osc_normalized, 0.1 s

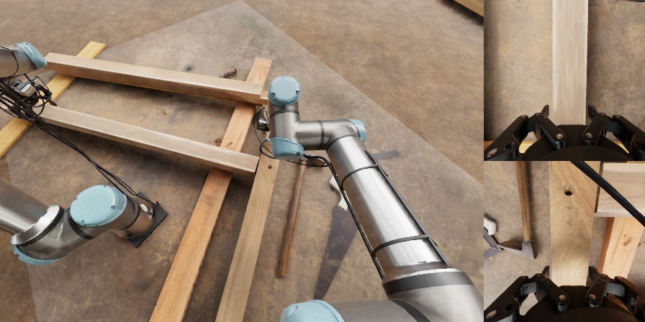R 568 185 124, 26 6 -96, -38 92 -4, 87. L 62 1048 87, 0 0 -100, -93 -38 0, 88. Camera 153 30 761, 34 27 -90, 62 -79 0

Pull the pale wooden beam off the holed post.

[0.001, -0.001, -0.006, 0.000, 0.000, 0.000, -1.00, 0.000, 0.000, -0.005, 0.000, 0.000, 0.000, -1.00]
